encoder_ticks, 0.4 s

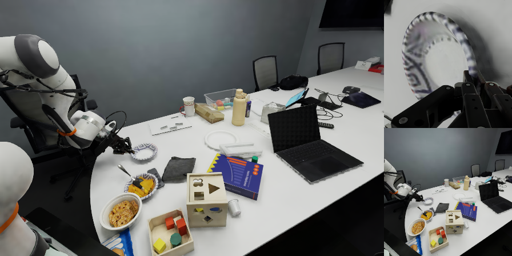R joints 42 55 -9 -99 -53 138 46, 566 251 34, 35 -52 -78, -44 64 -63, 9. Camera 23 -415 646, 77 38 -51, 42 -91 -5
2530,2670,1946,919,1440,3620,2569,9

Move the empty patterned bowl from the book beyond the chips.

2527,2680,1948,934,1425,3609,2570,0
